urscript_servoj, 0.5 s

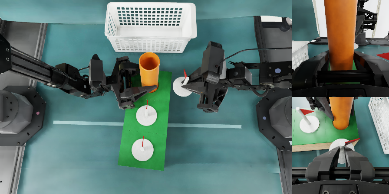R joints -10 -18 50 -2 11 2, 71 -99 150, 14 72 -68, 98 -18 1, 8. L joints 13 22 48 7 -78 -3, 89 -3 150, 11 -98 14, -99 -11 1, 46. Camera -129 4 690, 29 2 -96, 2 -100 -1
servoj([-0.1689, -0.3080, 0.8693, -0.0358, 0.1912, 0.0269]) # right
rq_move(226) # right
servoj([0.2307, 0.3825, 0.8420, 0.1242, -1.3677, -0.0455]) # left
rq_move(81) # left

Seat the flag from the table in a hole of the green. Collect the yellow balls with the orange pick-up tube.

rq_move(255) # right
servoj([0.2265, 0.1662, 0.8266, 0.1303, -1.1292, -0.0665]) # left
rq_move(255) # left
